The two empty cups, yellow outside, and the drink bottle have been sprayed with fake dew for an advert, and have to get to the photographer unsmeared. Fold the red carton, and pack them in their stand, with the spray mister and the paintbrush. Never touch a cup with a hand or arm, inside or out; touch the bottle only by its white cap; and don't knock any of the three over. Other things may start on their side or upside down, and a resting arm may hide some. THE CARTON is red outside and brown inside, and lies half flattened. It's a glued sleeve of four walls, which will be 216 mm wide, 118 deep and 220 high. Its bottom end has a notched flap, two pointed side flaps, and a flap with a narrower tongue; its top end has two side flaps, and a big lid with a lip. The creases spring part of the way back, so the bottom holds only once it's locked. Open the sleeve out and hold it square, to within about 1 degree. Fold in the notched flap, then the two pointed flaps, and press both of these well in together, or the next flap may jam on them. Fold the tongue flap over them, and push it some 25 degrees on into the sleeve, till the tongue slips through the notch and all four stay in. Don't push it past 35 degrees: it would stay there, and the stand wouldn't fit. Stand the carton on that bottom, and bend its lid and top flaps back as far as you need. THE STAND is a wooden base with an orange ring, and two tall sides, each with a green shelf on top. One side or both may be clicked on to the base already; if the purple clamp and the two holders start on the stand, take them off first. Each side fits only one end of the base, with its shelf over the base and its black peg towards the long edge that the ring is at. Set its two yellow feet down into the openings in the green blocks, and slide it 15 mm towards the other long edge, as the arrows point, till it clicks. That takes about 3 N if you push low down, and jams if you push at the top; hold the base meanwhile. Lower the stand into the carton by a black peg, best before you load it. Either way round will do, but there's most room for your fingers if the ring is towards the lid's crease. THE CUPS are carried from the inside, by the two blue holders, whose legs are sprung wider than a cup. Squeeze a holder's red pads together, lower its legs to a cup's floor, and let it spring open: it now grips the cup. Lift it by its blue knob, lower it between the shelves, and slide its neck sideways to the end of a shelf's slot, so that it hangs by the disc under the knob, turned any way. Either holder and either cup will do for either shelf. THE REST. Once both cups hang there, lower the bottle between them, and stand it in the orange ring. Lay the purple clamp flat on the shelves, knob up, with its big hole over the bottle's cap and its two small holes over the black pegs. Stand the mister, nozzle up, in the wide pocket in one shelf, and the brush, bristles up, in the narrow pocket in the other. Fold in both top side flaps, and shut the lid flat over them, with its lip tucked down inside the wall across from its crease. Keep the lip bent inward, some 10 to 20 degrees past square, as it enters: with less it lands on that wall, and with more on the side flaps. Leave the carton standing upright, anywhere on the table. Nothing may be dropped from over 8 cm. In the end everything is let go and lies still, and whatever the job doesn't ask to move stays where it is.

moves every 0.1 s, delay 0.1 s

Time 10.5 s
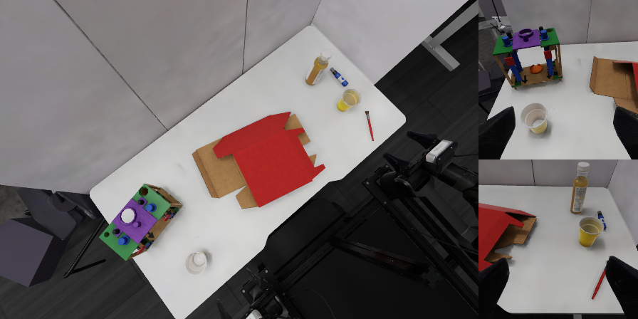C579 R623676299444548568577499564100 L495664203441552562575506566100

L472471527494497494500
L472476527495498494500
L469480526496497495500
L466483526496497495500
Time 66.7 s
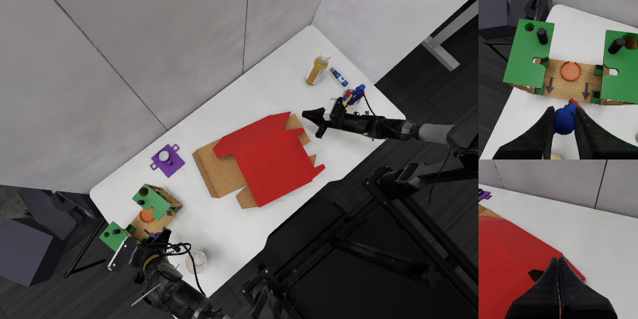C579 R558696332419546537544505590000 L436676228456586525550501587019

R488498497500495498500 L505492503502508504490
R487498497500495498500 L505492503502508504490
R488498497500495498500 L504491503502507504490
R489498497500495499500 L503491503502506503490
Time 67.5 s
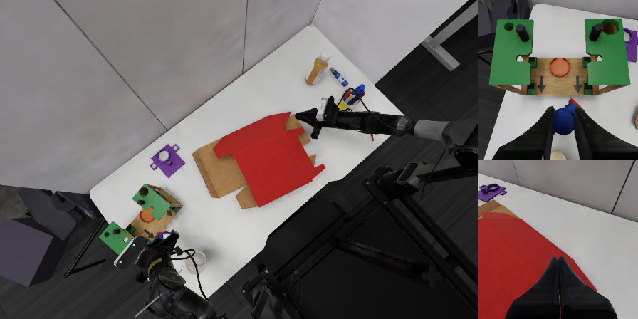C579 R551695330417548528534504594000 L440676228460586532562500578019

R496499501 L500491501502502503490
R497499502 L499491502502501503490
R498499502 L499491502502500503490
R498499502 L498491501502500503490
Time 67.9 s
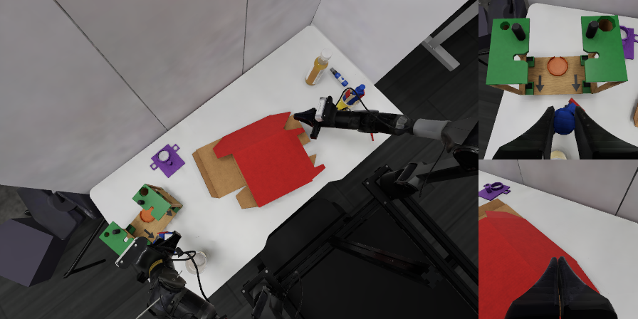C579 R550695329416548526532504595000 L441677228461586533564500577019

R498499502 L498491501502500503490
R498499502 L498492501501500503490
L498494502
L498496501
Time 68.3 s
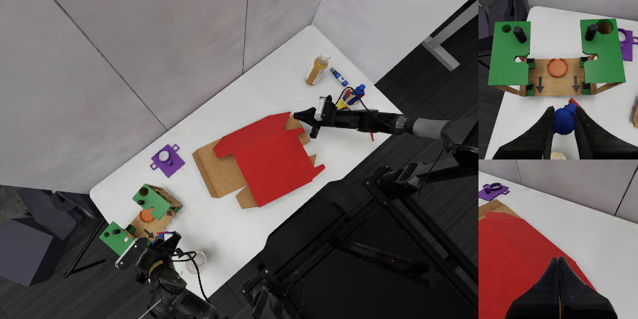C579 R550695330417548526532504595000 L441675228459585534564500577019

L498497501
L499498500
hold
hold
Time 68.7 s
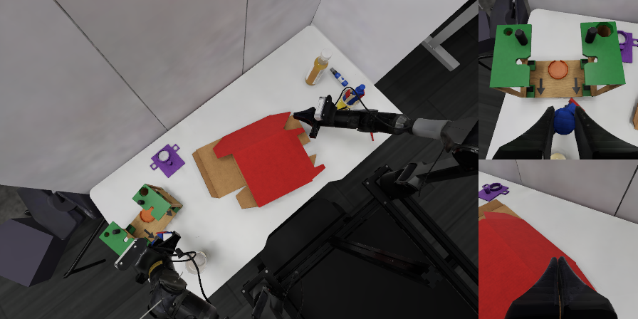C579 R550695330417548526532504595000 L441675228459584534564500577019

R488498495501494499500 L507503503500508500490
R475496490501488497500 L515507506501515500490
R468494486502485496500 L522511511501522500490
R468495484501484496500 L525515513501523499490
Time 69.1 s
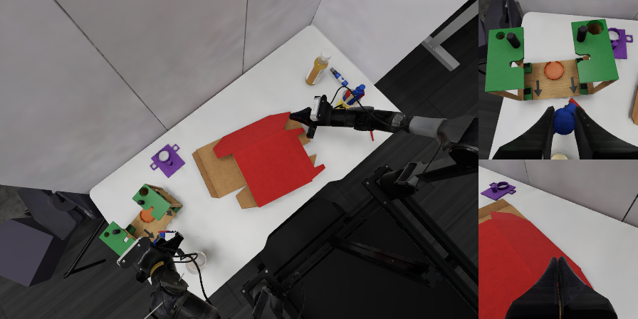C579 R545694328415549520524502597000 L443675230461584538571501570019

R476497487501488496500 L524517515501524499490
R483498490500491497500 L524518516501524499490
R491499493500495499500 L524519517500524498490
R496499496 L525521518500524497490
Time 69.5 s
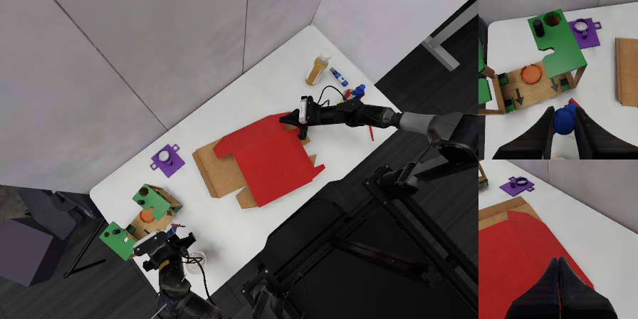C579 R537693325416553510512500599000 L449678234470583547586501552019

R499499497 L526524518499524496490
R499499498 L528526518499525496490
R499499498 L530526518499525495490
R499499498 L529525516499524495490
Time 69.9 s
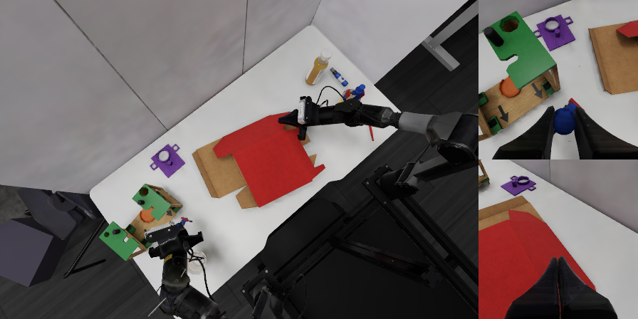C579 R536693325416553509511500599000 L455684239483583554597503525019

R499498498 L524520511500518495490
L521519508500514495490
L519519506500511495490
L518519505500510495490
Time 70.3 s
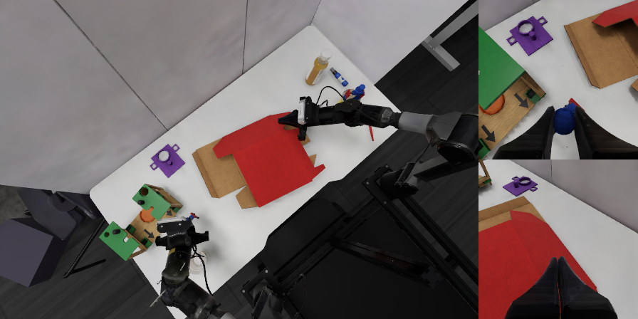C579 R536693324415553508510501599000 L460688243492583556600503509019

L515518504500507495490
L512517503500505495490
L510516502500503495490
L508516502500502496490
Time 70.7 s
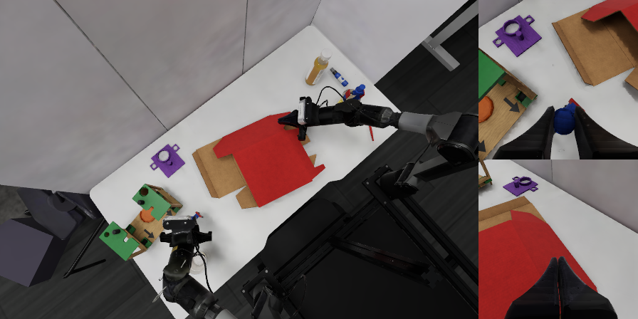C579 R536693324415553508510500600000 L463692243498583556600502500019

L507515502500501496490
L507514502500501496490
L507511501500501496490
L507509501500501496490
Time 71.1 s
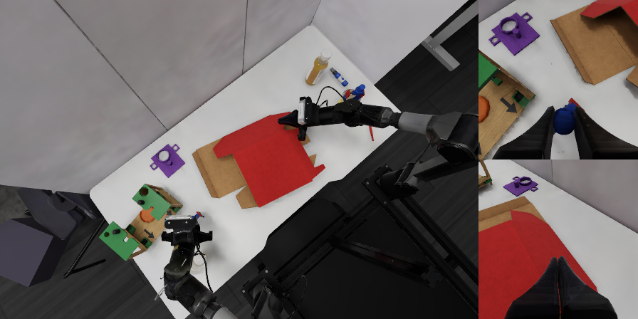C579 R536693324415553508510500600000 L463695244499583556600502500019

L507508501500501496490
L507508501500501496490
L507507501500501496490
L507507501500500496490
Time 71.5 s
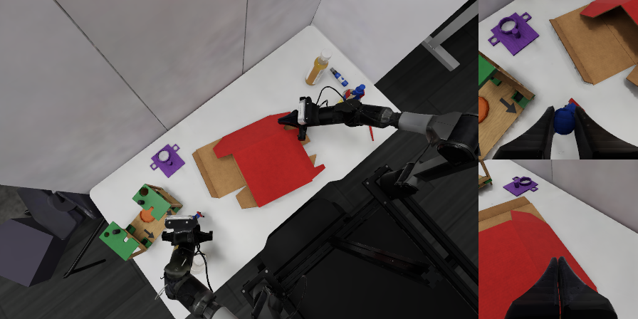C579 R536693324415553508510500600000 L463695244499583556600502499019

L506506501500500497520
L504504501500501498520
L503502501500501499515
L502501500
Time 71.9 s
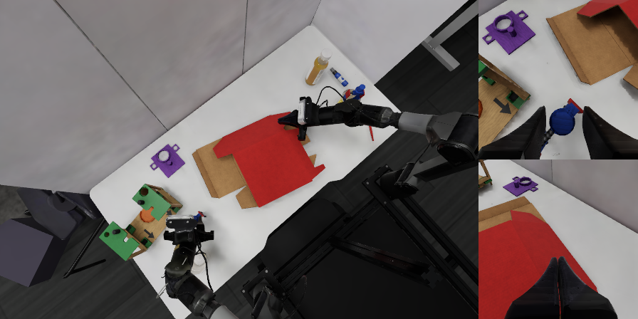C579 R536693324415553508510500600000 L464696244501583556600500499037

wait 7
L500496498
L499492496
L499483491
L499474487
